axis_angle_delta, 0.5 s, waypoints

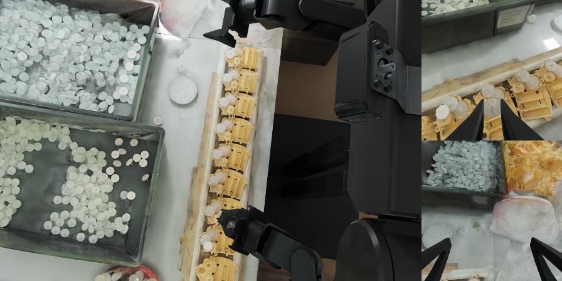R 399 -302 187, 83 -11 -55, -4 -99 14, 99. L 306 169 104, 68 -26 -68, -34 -94 2, 19. Base. Camera 341 145 931, 3 -18 -98, -99 -14 0

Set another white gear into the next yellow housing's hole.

left position: 0.2 0.5 -0.8; rotation: 0.53 -0.71 -0.46 1.1; gripper: 1.5
